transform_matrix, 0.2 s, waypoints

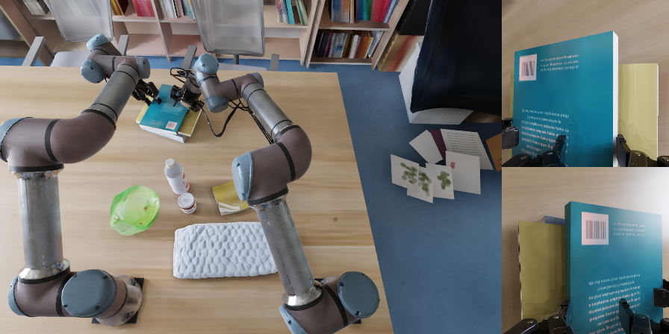R 751 229 100, 13 48 -87, 23 84 49, 56. L 782 353 92, -13 -47 -87, 22 84 -49, 55. Camera -88 -49 1037, 50 -2 -86, 0 -100 2
right matrix: -0.965 0.229 0.128 0.751 0.262 0.840 0.476 0.229 0.001 0.493 -0.870 0.100; gripper: 0.056
left matrix: -0.965 0.223 -0.135 0.782 0.260 0.841 -0.475 0.353 0.008 -0.494 -0.870 0.092; gripper: 0.055

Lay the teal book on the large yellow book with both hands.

right matrix: -0.966 0.223 0.128 0.751 0.257 0.836 0.484 0.232 0.001 0.501 -0.865 0.098; gripper: 0.055
left matrix: -0.965 0.225 -0.138 0.783 0.264 0.835 -0.483 0.344 0.007 -0.503 -0.864 0.091
